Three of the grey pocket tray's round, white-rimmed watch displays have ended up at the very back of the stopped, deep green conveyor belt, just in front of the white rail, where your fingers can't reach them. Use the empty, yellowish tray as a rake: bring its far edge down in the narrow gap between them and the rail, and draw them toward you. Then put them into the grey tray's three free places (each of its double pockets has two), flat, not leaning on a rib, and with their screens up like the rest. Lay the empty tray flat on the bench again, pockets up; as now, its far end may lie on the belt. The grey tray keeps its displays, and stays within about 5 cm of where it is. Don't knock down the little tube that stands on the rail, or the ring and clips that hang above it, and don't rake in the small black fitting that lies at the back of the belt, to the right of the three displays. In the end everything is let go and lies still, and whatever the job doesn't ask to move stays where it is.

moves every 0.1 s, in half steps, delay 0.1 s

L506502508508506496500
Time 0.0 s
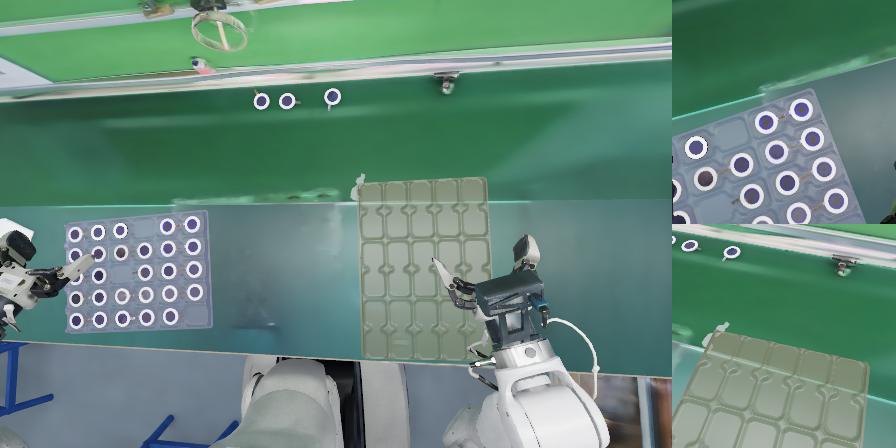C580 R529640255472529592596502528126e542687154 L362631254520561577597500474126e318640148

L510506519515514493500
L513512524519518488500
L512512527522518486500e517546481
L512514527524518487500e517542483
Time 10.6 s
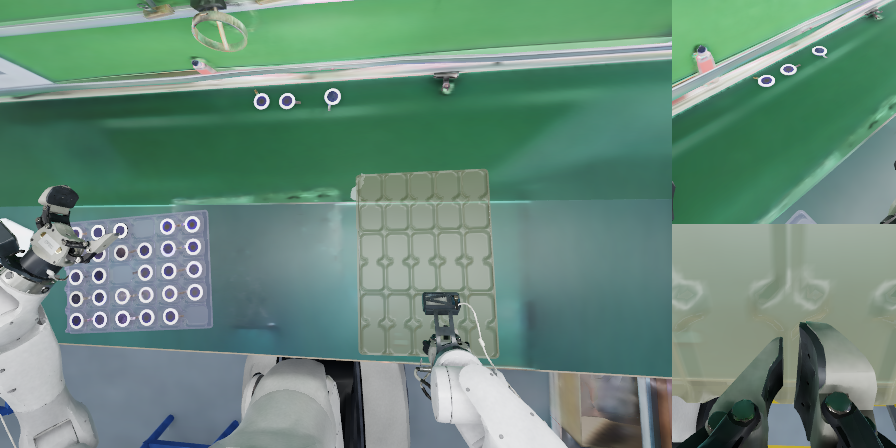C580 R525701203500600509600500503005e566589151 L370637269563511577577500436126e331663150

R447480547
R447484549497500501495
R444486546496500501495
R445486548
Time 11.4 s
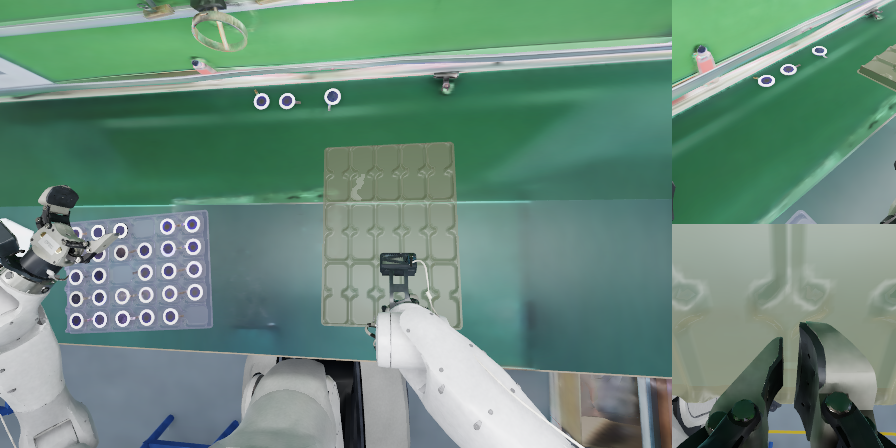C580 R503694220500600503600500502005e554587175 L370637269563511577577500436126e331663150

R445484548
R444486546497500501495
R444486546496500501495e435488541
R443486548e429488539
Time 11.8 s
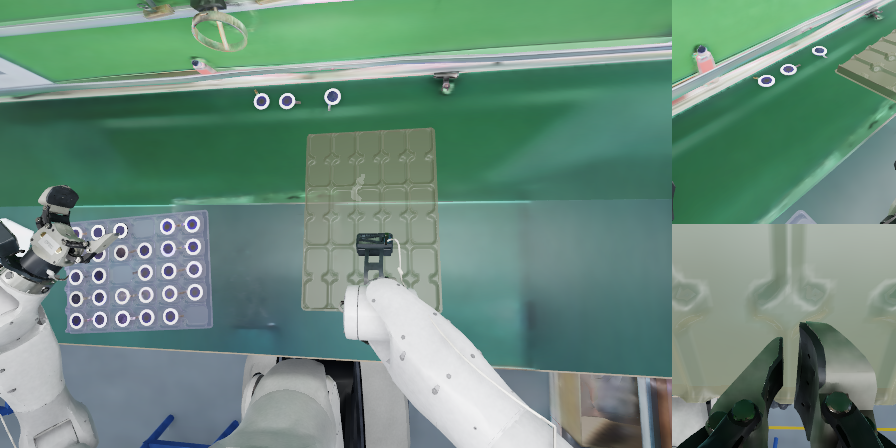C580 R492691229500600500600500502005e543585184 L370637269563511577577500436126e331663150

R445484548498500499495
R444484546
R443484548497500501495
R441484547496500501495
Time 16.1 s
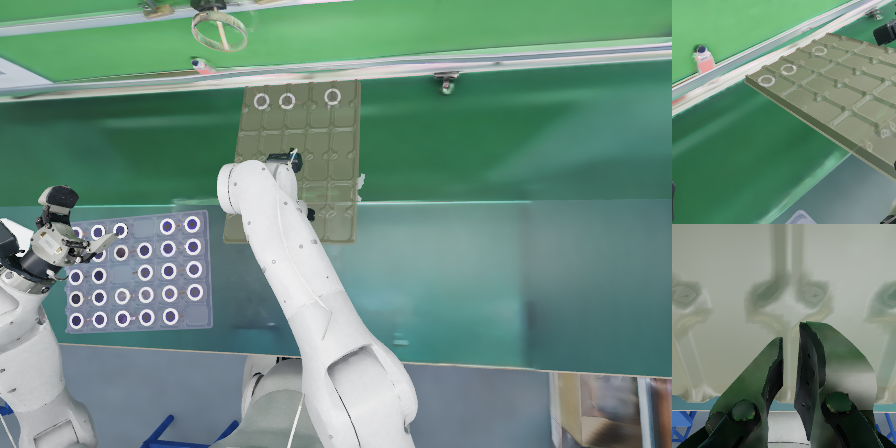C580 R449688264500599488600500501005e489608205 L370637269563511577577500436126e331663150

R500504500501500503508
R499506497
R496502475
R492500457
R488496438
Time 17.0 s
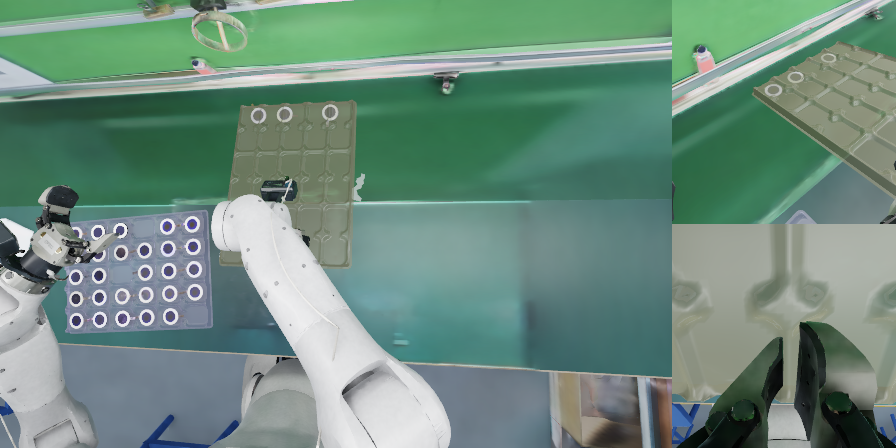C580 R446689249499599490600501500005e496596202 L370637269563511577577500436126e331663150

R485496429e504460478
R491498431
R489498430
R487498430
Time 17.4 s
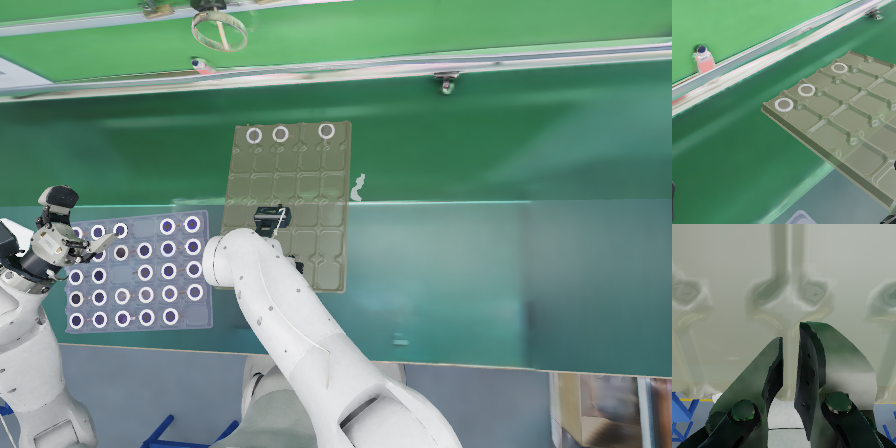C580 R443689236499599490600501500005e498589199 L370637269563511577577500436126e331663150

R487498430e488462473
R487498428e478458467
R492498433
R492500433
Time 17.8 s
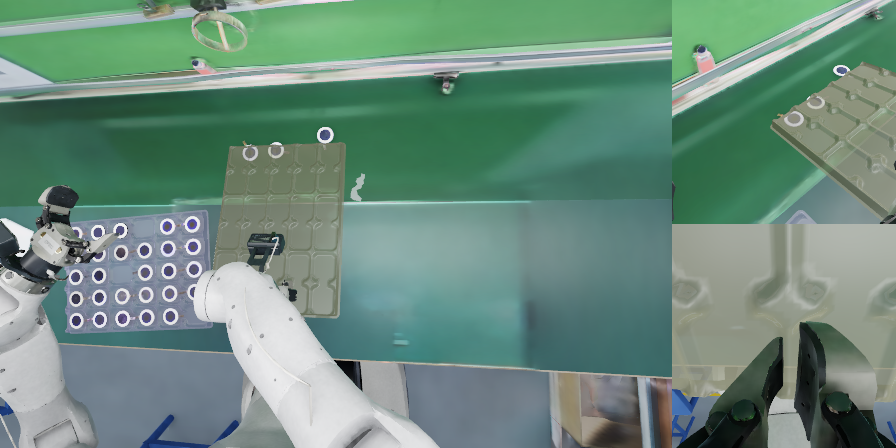C580 R439689223498599489600502500005e497582194 L370637269563511577577500436126e331663150

R487498428
R487498428e475466463
R489498430e468464459
R499500461
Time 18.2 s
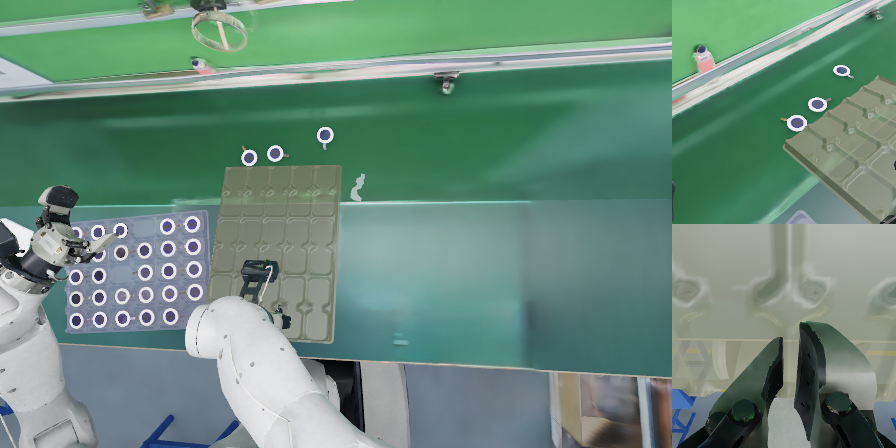C580 R436689209498599488600502500005e496578190 L370637269563511577577500436126e331663150

R499500466
R492500461
R493500455e482484479
R495500471e483488481
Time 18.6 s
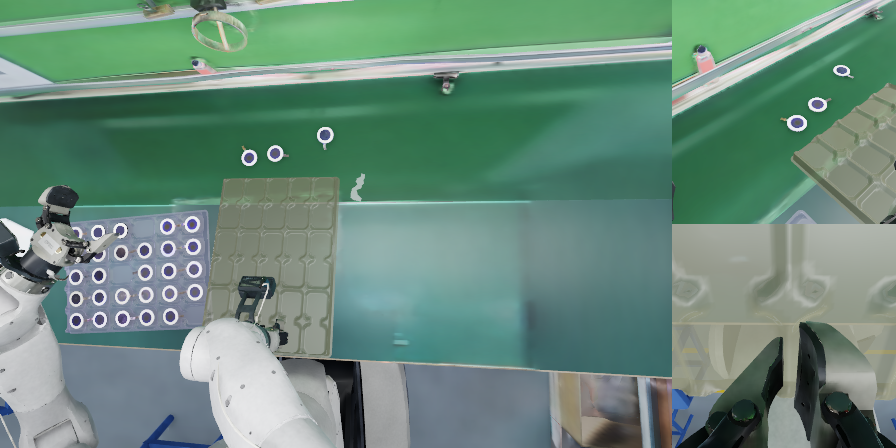C580 R435689202498599489600502500005e493574186 L370637269563511577577500436126e331663150

R499500478
R499500478
R497500478
R498500482
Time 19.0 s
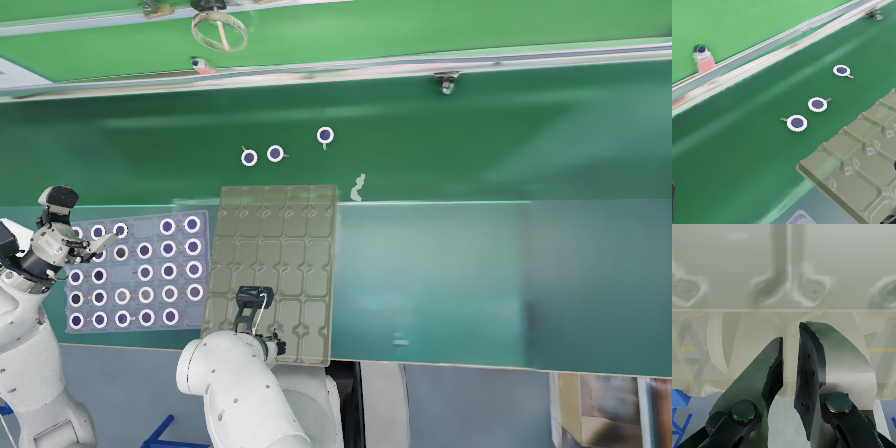C580 R434688198499599489600501500005e491573183 L370637269563511577577500436126e331663150

R498500482
R500502483
R500502483
R499500485
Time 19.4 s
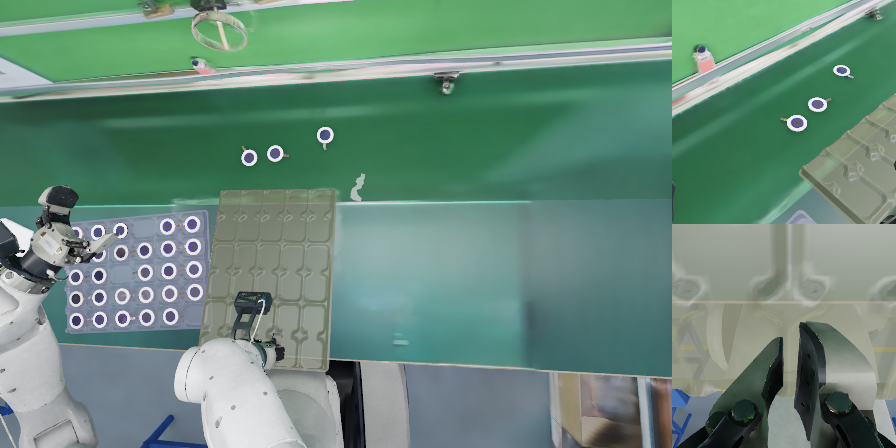C580 R434689195499599489600501500005e491572182 L370637269563511577577500436126e331663150

R500500489
R500500494
R501500496
R501500496
R501502496
R501502496
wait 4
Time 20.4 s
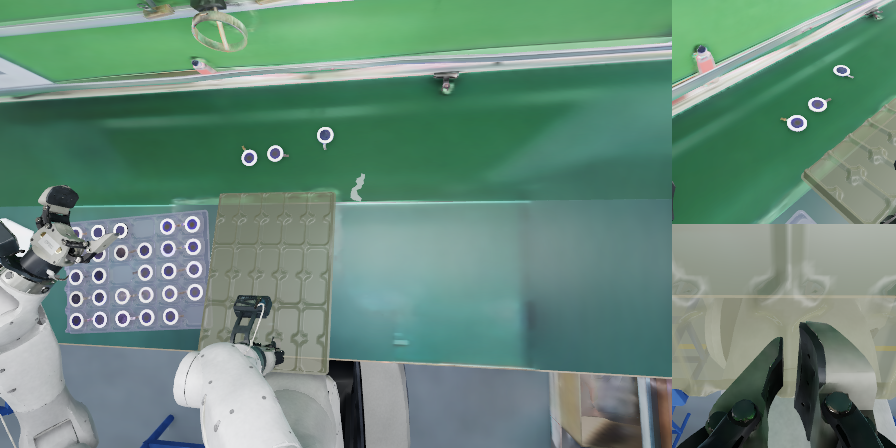C580 R434689194499599489600501500005e490572182 L370637269563511577577500436126e331663150

R509520505509500499500
R517542512518500498500
R530558513522500497500
R531558513524500498500e493518519
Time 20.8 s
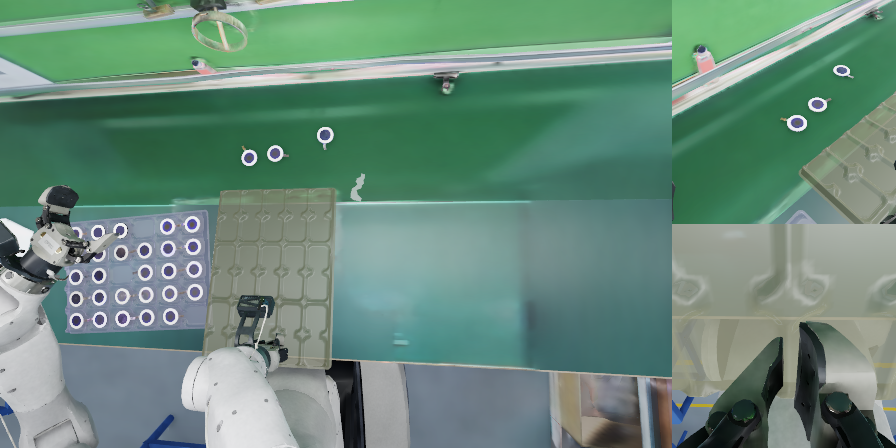C580 R435694195498600498600502501005e488572182 L370637269563511577577500436126e331663150

R525540509516500497500e509522529
R513534498509500499500
R509532503508502501500
R514532503509500499500e506526530
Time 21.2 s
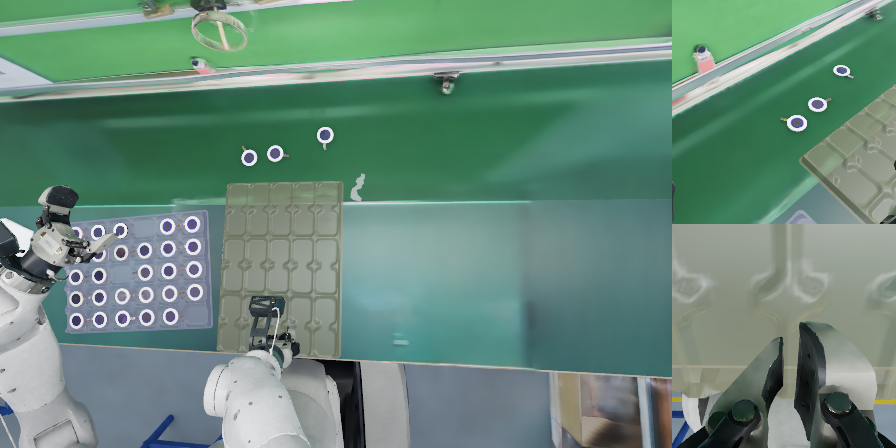C580 R439702198499599510600501501005e487575185 L370637269563511577577500436126e331663150

R514526503509500499500e517530536
R508518496
R503516497
R502514501
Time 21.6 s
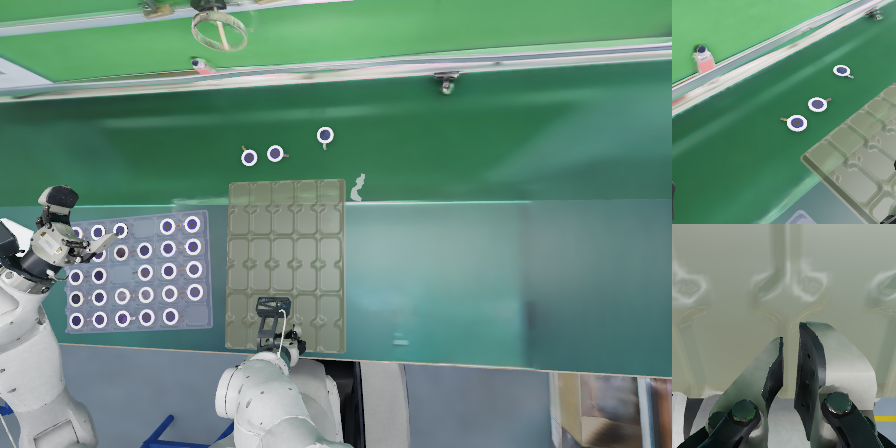C580 R441707198500599515600500501005e488580189 L370637269563511577577500436126e331663150

R502514501e519530530
R501514503e523534536
R498514499499502502500
R498514499
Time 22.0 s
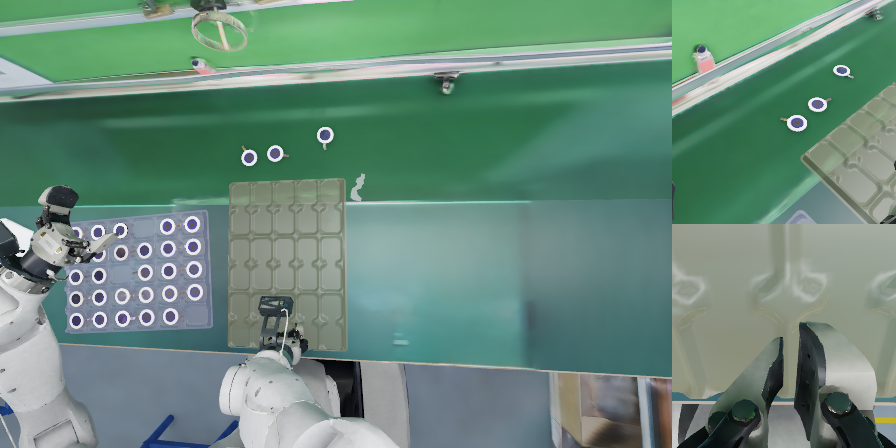C580 R441709199500599516600500501005e491583193 L370637269563511577577500436126e331663150

R498512499
R497512501e505520517
R497512501e505518515
R498510499
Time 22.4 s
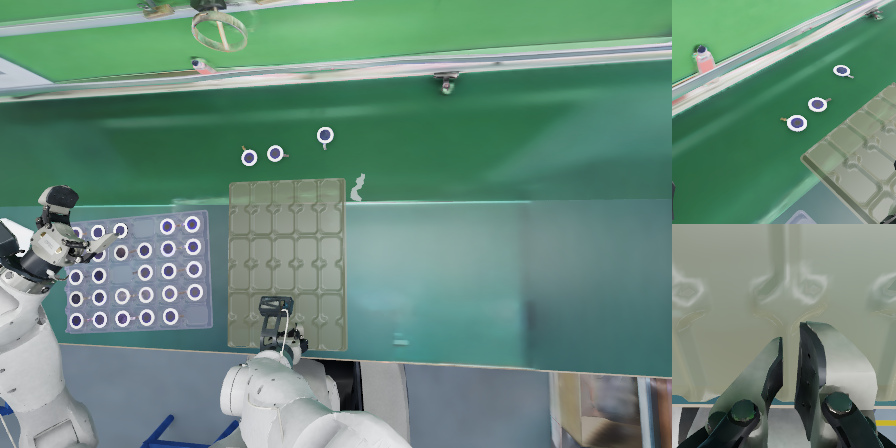C580 R441709199500599517600500501005e491584194 L370637269563511577577500436126e331663150

R500500500500500500500
R500500500
hold
hold
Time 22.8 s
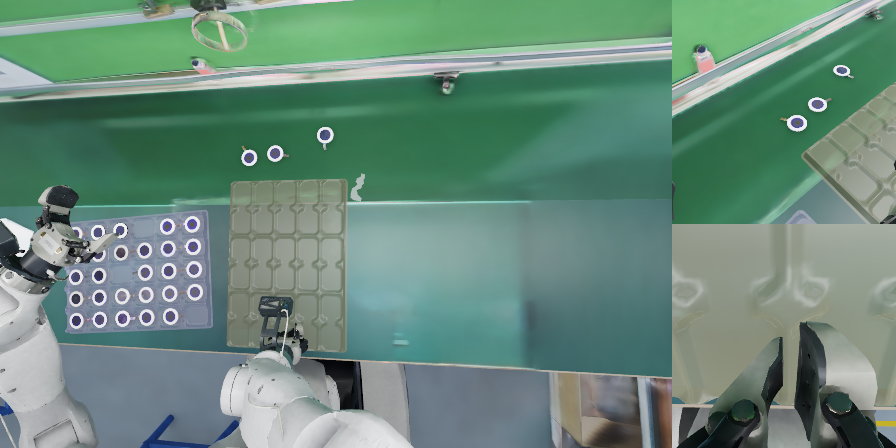C580 R441709199499599517600500501005e491584194 L370637269563511577577500436126e331663150

hold
hold
R500500500500500500490
hold
hold
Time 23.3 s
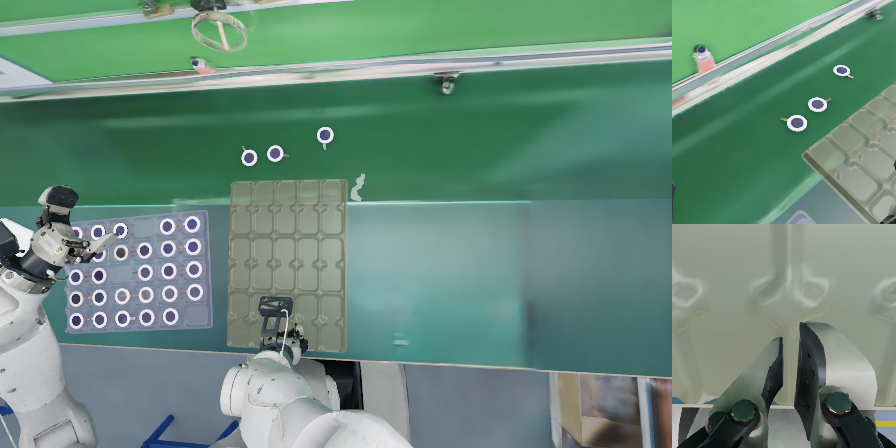C580 R441709199499599517600500501005e491584194 L370637269563511577577500436126e331663150

Re510508508
R502480507497500501495e525496502
R500458511493502502495
R503440522493502502495
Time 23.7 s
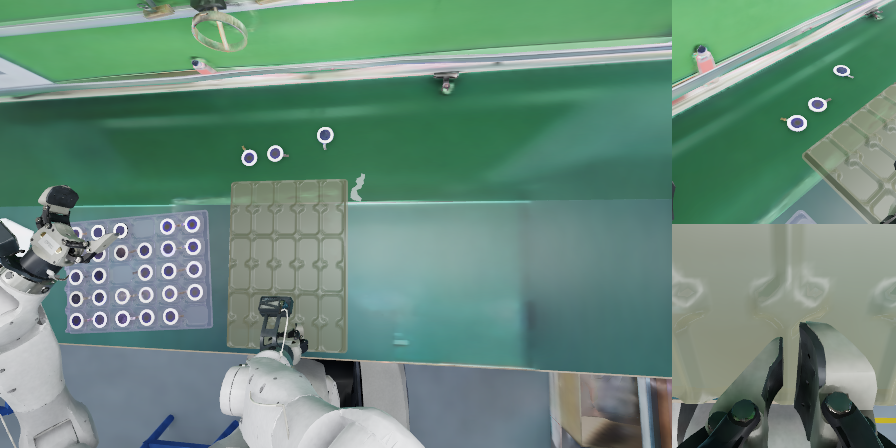C580 R442707198500599514600500501005e494584195 L370637269563511577577500436126e331663150

R501434532493500502495
R504442548493502502495e528466476
R505452559493502502495e513470475
R511456570494502500495
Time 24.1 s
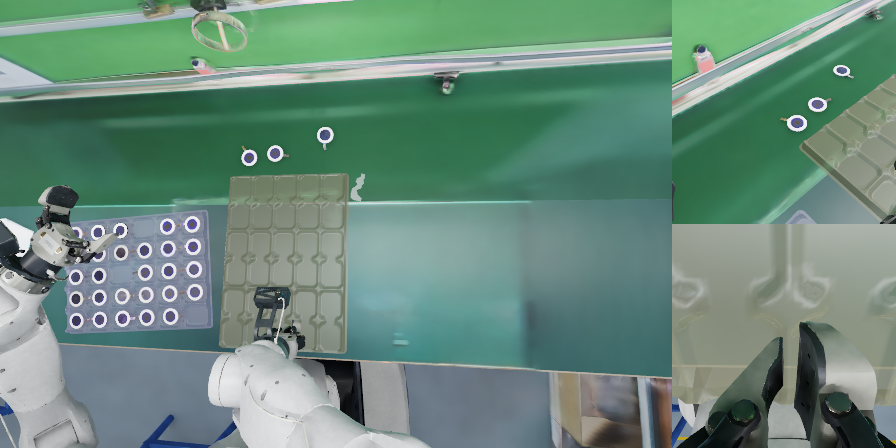C580 R443696204500600507600500501005e501579192 L370637269563511577577500436126e331663150

R512460568491502501495
R512462568491504501495e498486487
R511464565491504501495e479480480
R515460571494502500495
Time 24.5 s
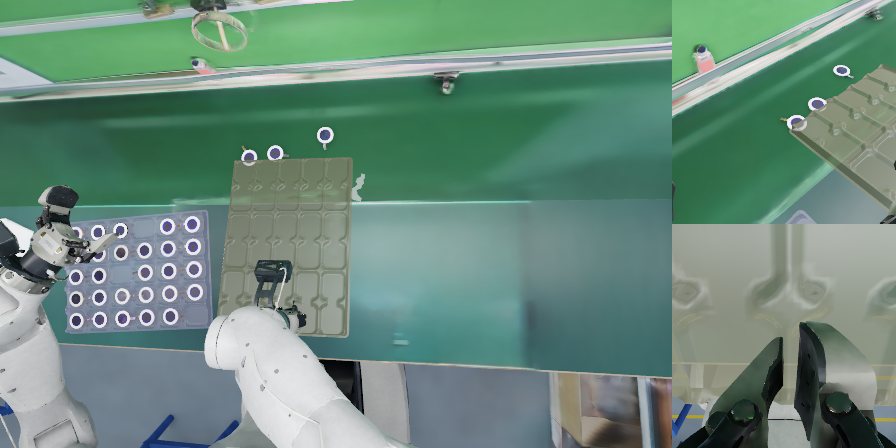C580 R445689215499600498600501501005e503577190 L370637269563511577577500436126e331663150

R513460570494502500495
R510464567493502502495e481502500
R510466567491502501495e476506502
R516464569492502499495
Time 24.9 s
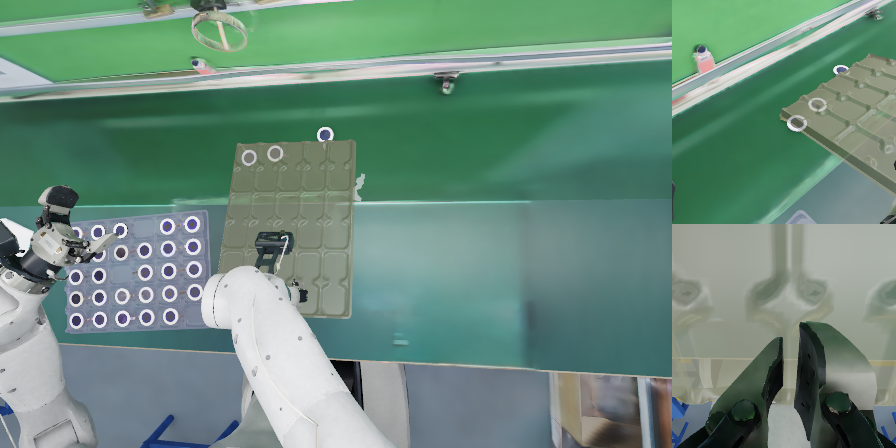C580 R447682227499600491600501501005e500577190 L370637269563511577577500436126e331663150

R513462570493502502495
R510478556494502500495
R506490542496502501495
R503498529
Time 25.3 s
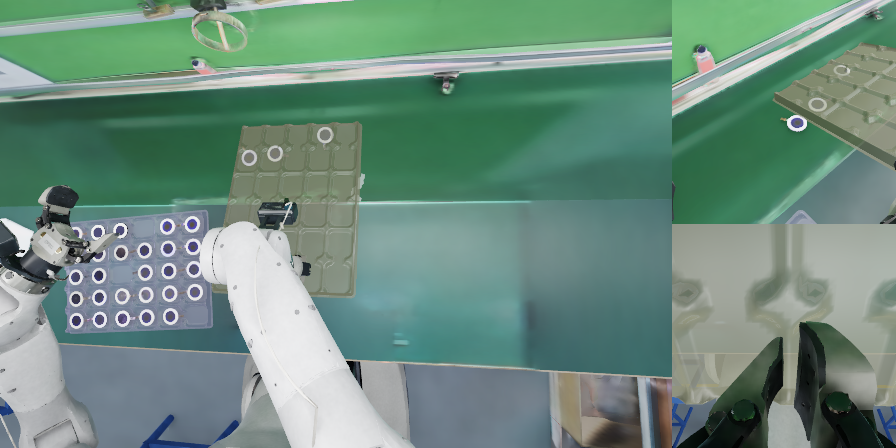C580 R450676238499599485600501500005e496580192 L370637269563511577577500436126e331663150

R504498525498500499495
R503500516
R500506511
R500510506e511512510
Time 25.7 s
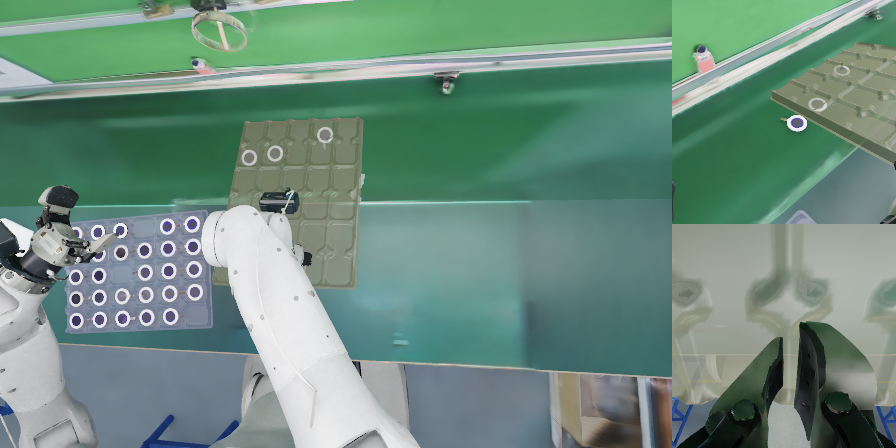C580 R450676242499599483600501500005e495583194 L370637269563511577577500436126e331663150

R501512504e512514513
R497512503
R500512506
R502508507
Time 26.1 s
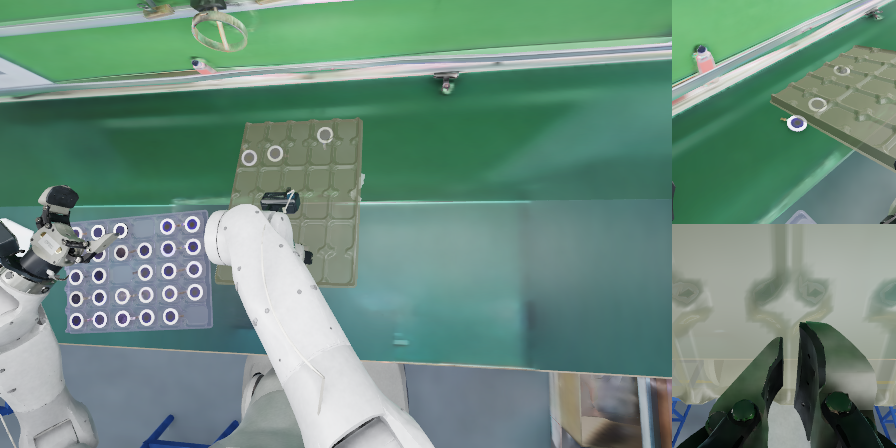C580 R450678242500599483600500501005e496585196 L370637269563511577577500436126e331663150

R502504507
R501502504
hold
hold
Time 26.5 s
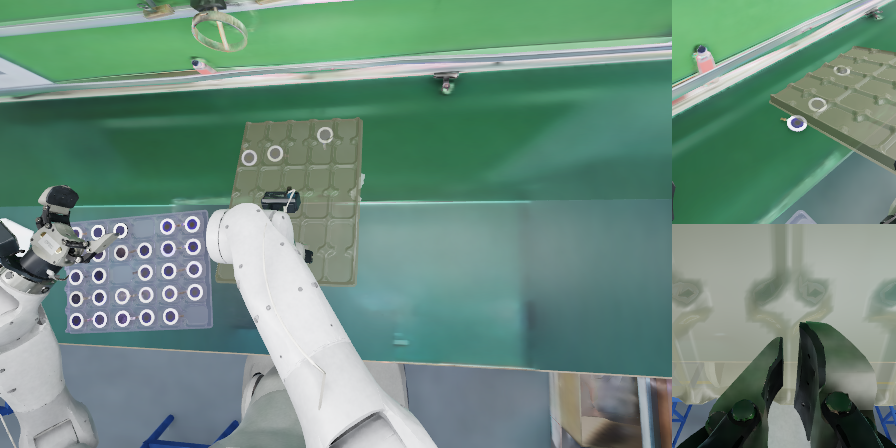C580 R450679243500599483600500500005e496586196 L370637269563511577577500436126e331663150

hold
R502506501500500500508
R501510498
R493510483
R487508466
R481506453
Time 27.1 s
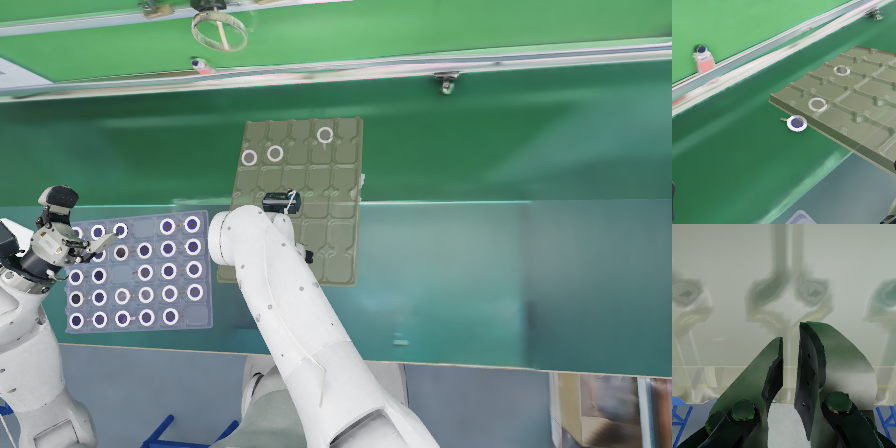C580 R449681242500599484600500500005e496586196 L370637269563511577577500436126e331663150

R481504453
R483504452
R483504452
R485504452
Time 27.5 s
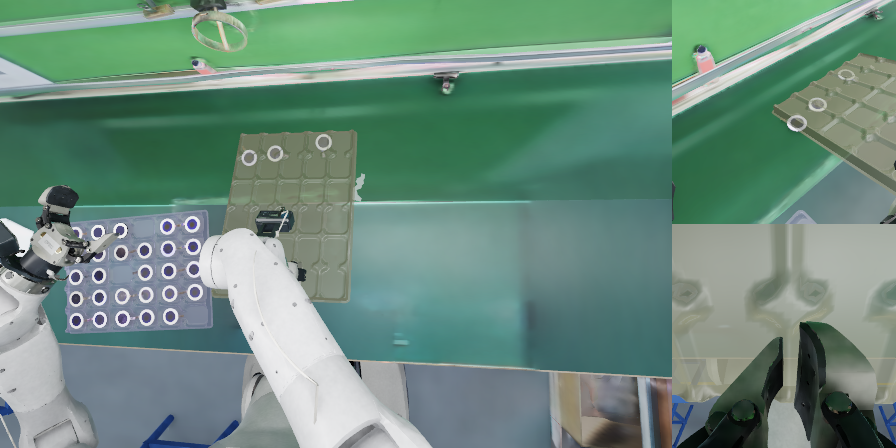C580 R446682233500599484600500500005e497583194 L370637269563511577577500436126e331663150

R485504452
R488504451
R488504451e488478479
R488504451e485476476
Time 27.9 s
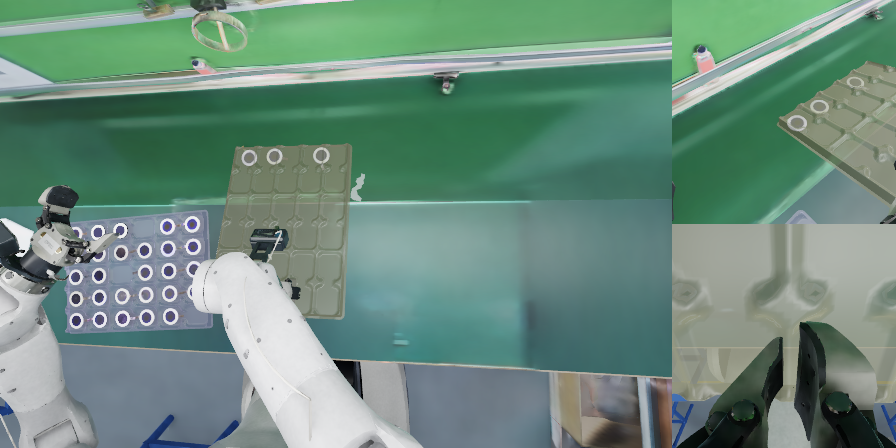C580 R443683224499599483600501500005e497580192 L370637269563511577577500436126e331663150

R491506452
R492506451
R490506450
R490506450e485482478
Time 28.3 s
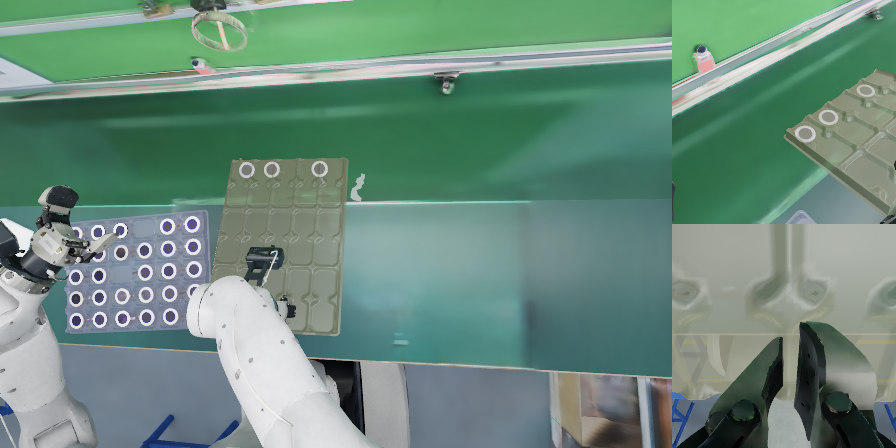C580 R440684215499599484600501500005e495577189 L370637269563511577577500436126e331663150

R490506450e481480474
R498504470
R497504473
R493504472
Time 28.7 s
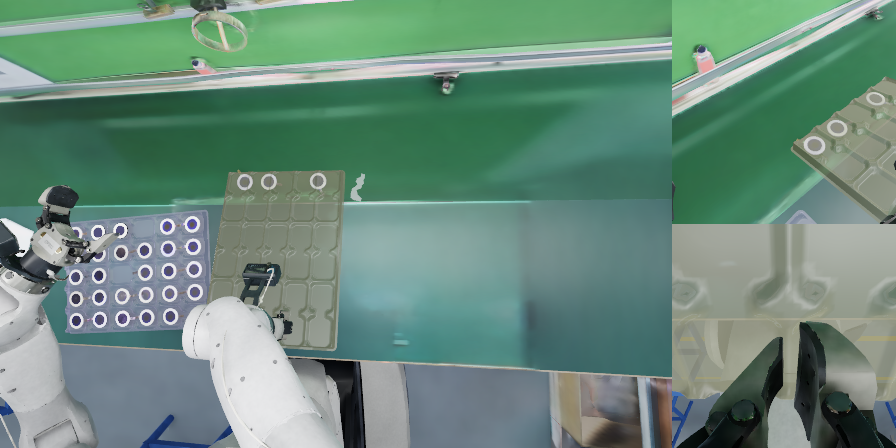C580 R439685208499599483600501500005e493574186 L370637269563511577577500436126e331663150

R494504468
R499502478
R500502483
R498502482
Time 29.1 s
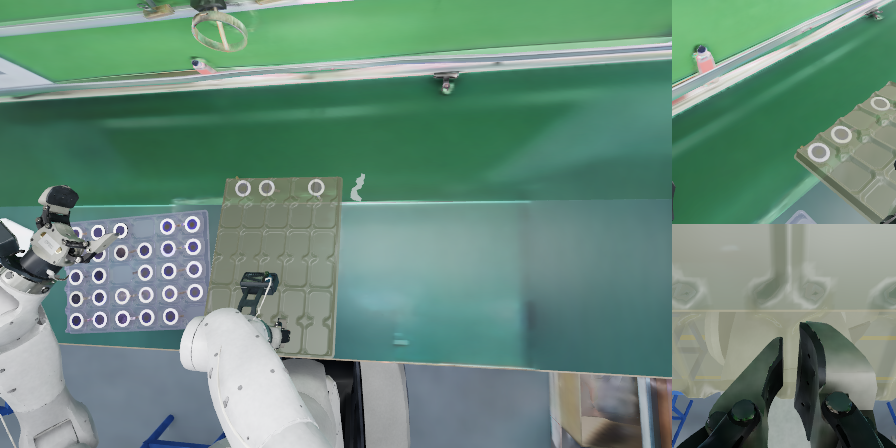C580 R437685204499599483600501500005e493573185 L370637269563511577577500436126e331663150

R498502480
R500502483
R499502485
R497504484e489492488
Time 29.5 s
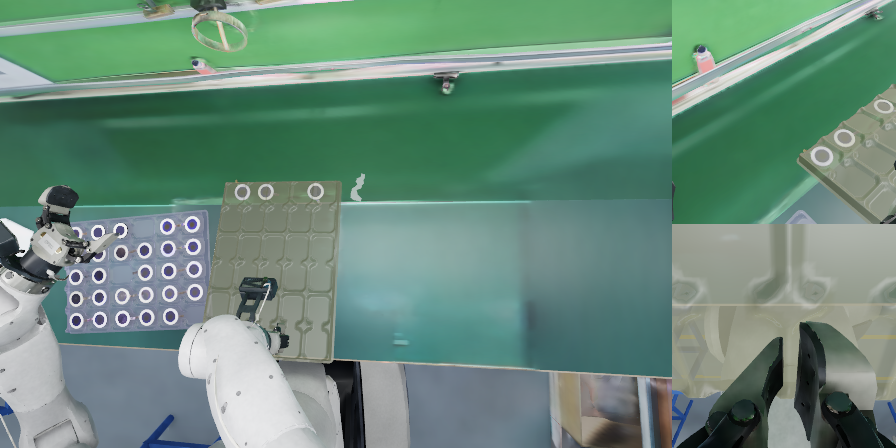C580 R437686201499599483600501500005e493573184 L370637269563511577577500436126e331663150

R499502485e489492488
R501502490
R501502496
hold
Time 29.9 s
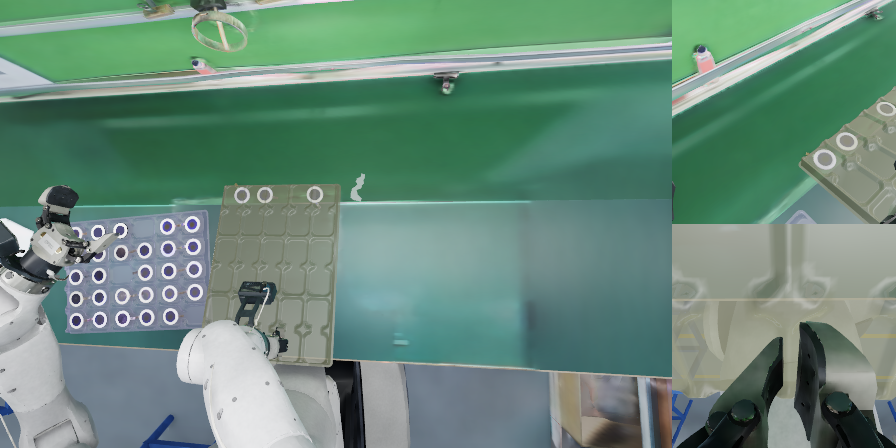C580 R436686199499599483600501500005e491572182 L370637269563511577577500436126e331663150

hold
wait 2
R501500498500500500490
hold
hold
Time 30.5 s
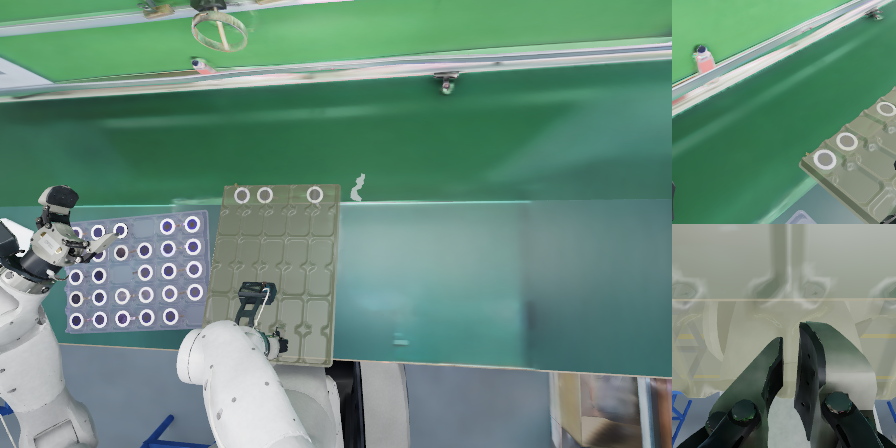C580 R436686199500599483600500500005e491572182 L370637269563511577577500436126e331663150

hold
R511484512
R520468526
R542472530
R556482528504502501495
